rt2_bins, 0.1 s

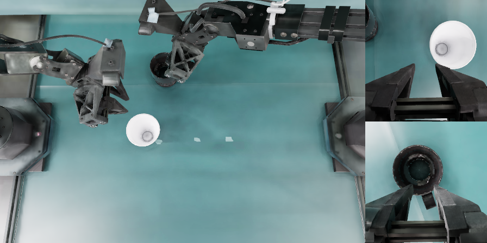R 178 34 98, 12 40 -91, 95 -30 0, 26. L 56 143 120, -11 -53 -84, -99 -3 15, 26. Camera -139 4 690, 26 1 -97, 0 -100 -1

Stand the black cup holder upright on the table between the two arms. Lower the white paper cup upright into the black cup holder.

0 129 128 126 126 129 127 160 128 128 127 130 130 127 159
